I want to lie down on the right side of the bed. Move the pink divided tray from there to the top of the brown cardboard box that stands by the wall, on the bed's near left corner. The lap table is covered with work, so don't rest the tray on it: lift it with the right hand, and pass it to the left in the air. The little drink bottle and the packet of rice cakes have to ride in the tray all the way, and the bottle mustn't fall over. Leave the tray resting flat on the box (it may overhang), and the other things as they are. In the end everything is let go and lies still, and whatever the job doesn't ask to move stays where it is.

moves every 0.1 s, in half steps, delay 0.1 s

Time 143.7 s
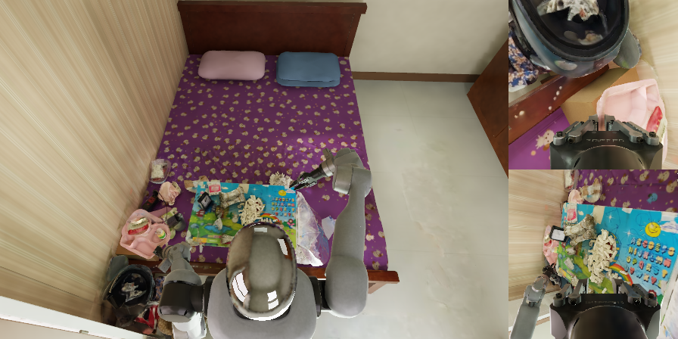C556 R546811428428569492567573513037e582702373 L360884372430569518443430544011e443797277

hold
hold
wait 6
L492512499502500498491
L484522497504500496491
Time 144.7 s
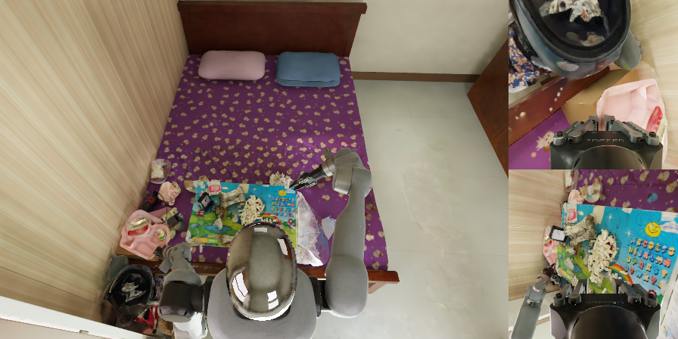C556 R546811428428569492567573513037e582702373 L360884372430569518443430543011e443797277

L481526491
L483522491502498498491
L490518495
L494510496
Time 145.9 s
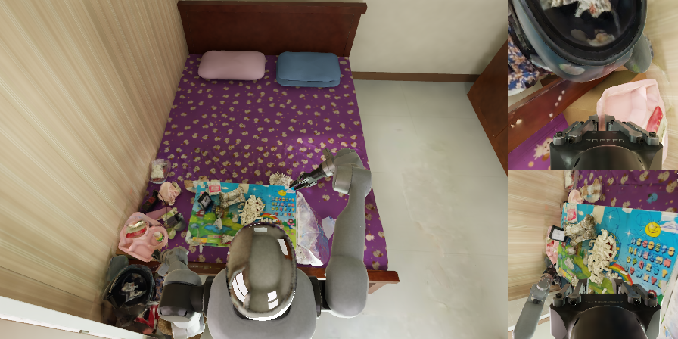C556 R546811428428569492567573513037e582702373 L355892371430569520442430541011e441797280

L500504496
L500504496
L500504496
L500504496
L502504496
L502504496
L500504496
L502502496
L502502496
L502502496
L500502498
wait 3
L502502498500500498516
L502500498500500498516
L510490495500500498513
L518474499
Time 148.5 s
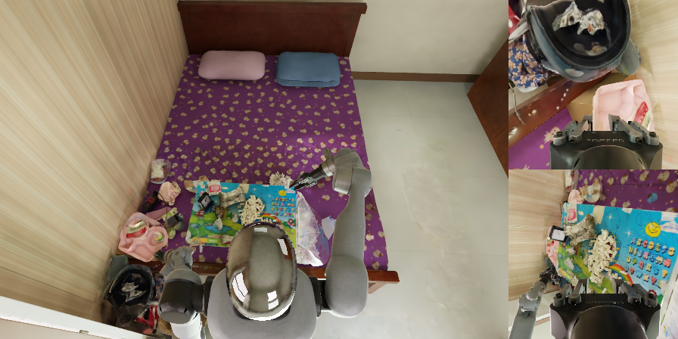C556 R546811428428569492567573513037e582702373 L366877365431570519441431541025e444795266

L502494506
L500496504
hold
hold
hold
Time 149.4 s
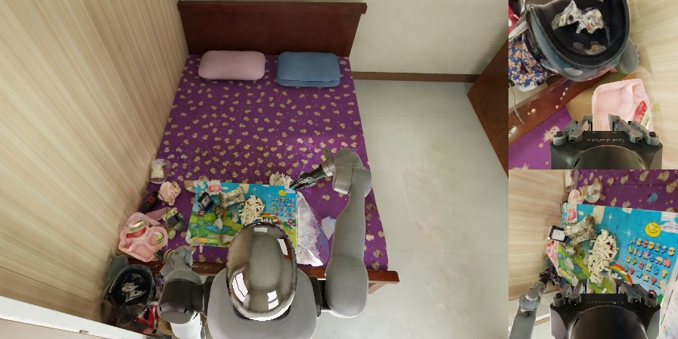C556 R546811428428569492567573513037e582702373 L366876366431570520441431541025e444795266

hold
hold
hold
hold
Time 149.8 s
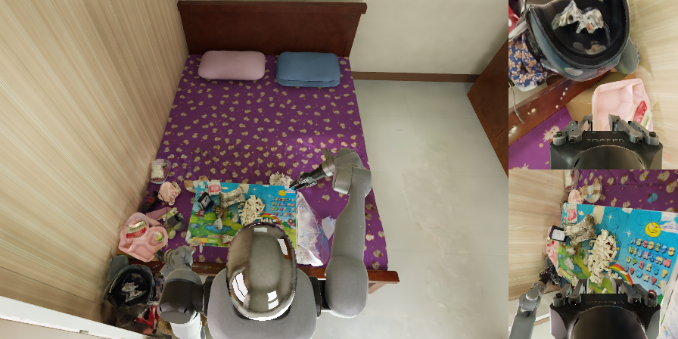C556 R546811428428569492567573513037e582702373 L366876366431570520441431541025e444795266

hold
hold
hold
hold
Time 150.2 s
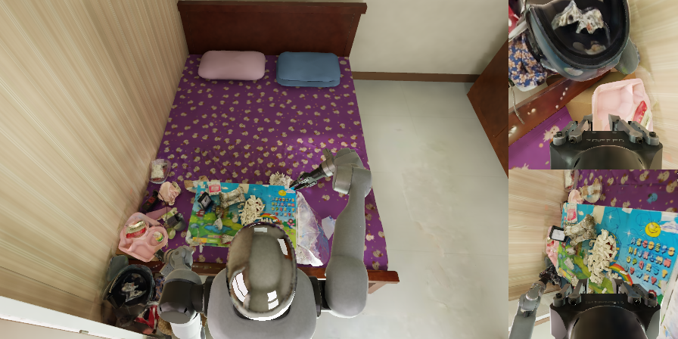C556 R546811428428569492567573513037e582702373 L366876366431570520441431541025e444795266

done
